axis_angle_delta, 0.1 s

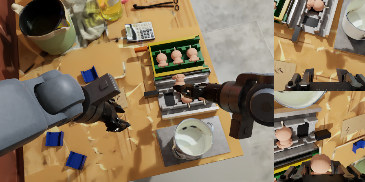R 444 -77 141, 41 54 -73, -25 84 48, 36. L 344 83 147, 11 -31 -94, -90 -44 4, 43. Camera 158 -8 868, 35 8 -93, 3 -100 -7

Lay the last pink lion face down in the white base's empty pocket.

right position: 0.0 0.9 -1.8; rotation: -0.96 0.27 0.00 8.9; gripper: 0.0
left position: -1.3 0.6 -1.1; rotation: 0.93 -0.32 -0.19 2.7; gripper: 4.2
